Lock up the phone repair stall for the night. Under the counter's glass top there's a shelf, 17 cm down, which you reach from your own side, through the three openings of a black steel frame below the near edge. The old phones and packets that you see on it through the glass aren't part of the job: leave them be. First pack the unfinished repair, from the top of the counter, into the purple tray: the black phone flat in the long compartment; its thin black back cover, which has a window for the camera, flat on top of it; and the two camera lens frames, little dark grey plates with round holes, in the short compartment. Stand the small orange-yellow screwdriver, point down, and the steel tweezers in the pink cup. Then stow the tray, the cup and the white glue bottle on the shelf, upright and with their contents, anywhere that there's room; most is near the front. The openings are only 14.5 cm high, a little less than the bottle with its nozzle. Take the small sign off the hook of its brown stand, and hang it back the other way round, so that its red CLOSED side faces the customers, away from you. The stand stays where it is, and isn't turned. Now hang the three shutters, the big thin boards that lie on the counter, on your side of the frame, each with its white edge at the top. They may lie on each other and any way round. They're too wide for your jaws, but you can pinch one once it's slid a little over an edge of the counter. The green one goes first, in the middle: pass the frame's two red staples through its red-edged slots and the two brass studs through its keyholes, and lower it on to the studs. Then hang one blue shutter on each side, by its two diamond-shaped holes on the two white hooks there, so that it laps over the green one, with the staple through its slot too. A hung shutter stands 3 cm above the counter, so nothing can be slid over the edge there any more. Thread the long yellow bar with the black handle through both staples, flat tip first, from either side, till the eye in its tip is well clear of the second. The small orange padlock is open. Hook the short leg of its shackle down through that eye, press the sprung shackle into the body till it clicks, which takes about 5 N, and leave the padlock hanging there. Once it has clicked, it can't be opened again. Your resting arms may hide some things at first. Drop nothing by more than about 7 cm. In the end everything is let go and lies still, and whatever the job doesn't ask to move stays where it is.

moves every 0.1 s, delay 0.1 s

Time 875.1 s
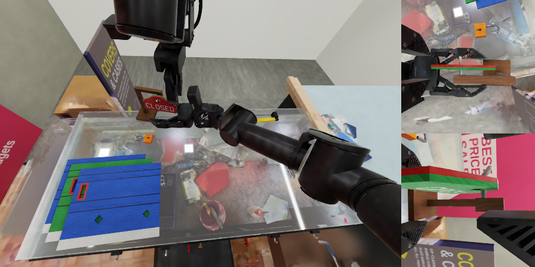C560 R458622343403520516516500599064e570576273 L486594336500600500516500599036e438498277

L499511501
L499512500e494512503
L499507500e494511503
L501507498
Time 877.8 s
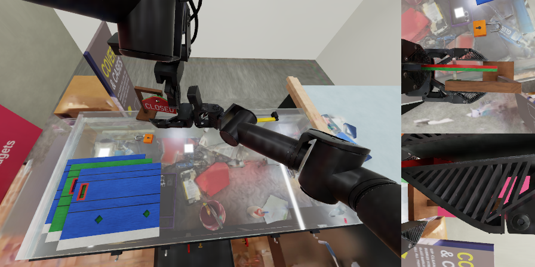C560 R459622343403520516516500599064e570576273 L485601334502600500516500599008e434504279

L498495491
L498495490e493500498
L498496489e493501498
L499498488
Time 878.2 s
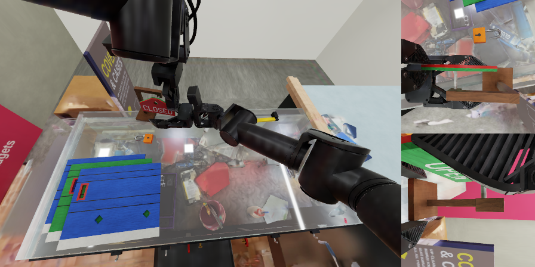C560 R458622343403520516516500599064e570576273 L484599330502600500516500599008e432503278

L497499485499496500493
L496498483499492500493
L496497491500487500493
L497497498500483500493
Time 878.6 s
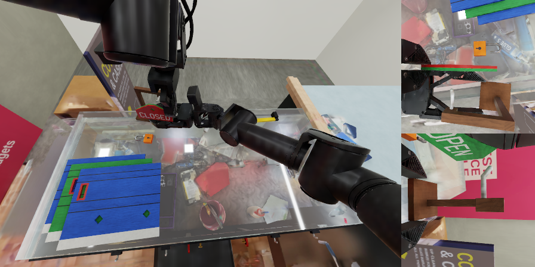C560 R458622343403520516516500599064e570576273 L483600325502600499507501600008e429504277

L498498501500481500493
L499499500500482500493
L499500499499482500493
L498500499499481500493
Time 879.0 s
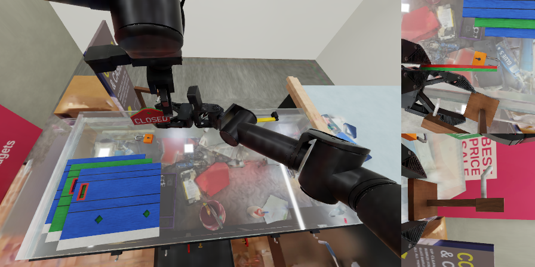C560 R458622343403520516516500599064e570576273 L480599324501600499480501598008e431507279

L499499499499481499493e508501503
L499499498499481499493e508497502
L494496504501481501493
L496497502500481500493
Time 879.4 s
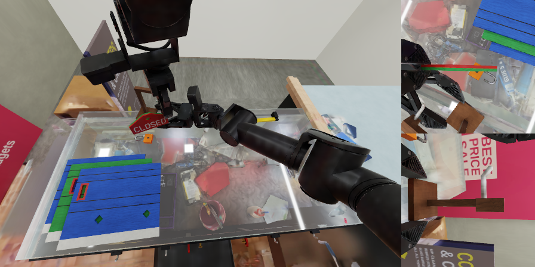C560 R458622343403520516516500599064e570576273 L479599324501600499454502589008e433509280

L497499499499481499493
L496499499499481500493e503484497
L494499500500480500493e503474494
L486496506502480503493
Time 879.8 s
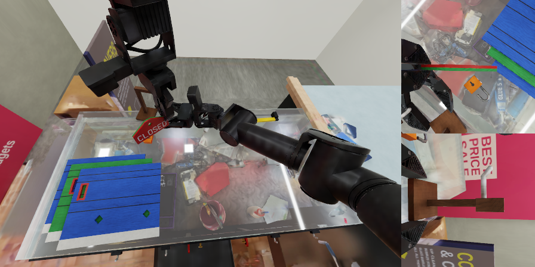C560 R458622343403520516516500599064e570576273 L479599322504600497432505573008e433509280

L486496505501480502493
L488497503501481502493
L488497502501481502493
L489497501500481501493
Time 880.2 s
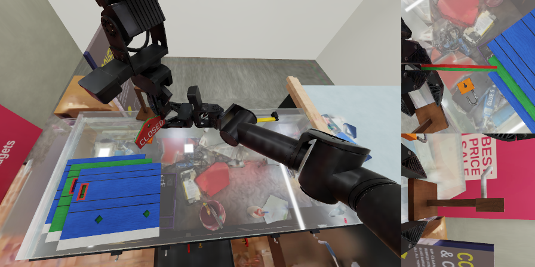C560 R458622343403520516516500599064e570576273 L476599322503600499414503550008e432502278

L489498501500481501493
L489498500500481501493
L489498499500481501493
L490498500501481501493
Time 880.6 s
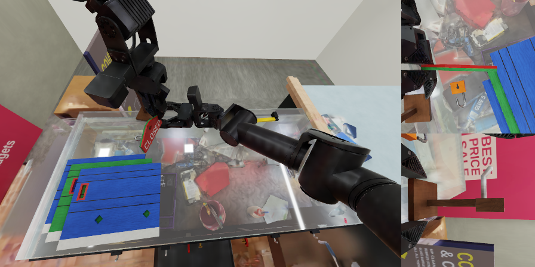C560 R458622343403520516516500599064e570576273 L473598322503600499403503524008e428498275

L491498500500481501493
L491497499500481501493
L490498500500481501493
L491498499500481501493
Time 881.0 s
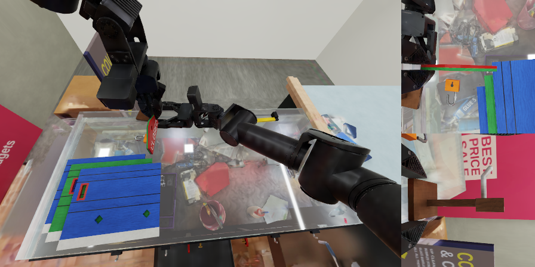C560 R458622343403520516516500599064e570576273 L470598322502600499400502496008e424494271

L491498499500481500493
L492498499500482500493e487496491
L491498500500481501493
L494499500500481500493
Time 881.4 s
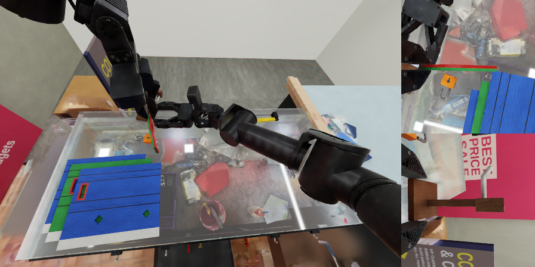C560 R458622343403520516516500599064e570576273 L466598322501600499405501468008e420492268

L493498500500482500493
L492499500500482500493
L492499501501481500493
L492499501500481500493
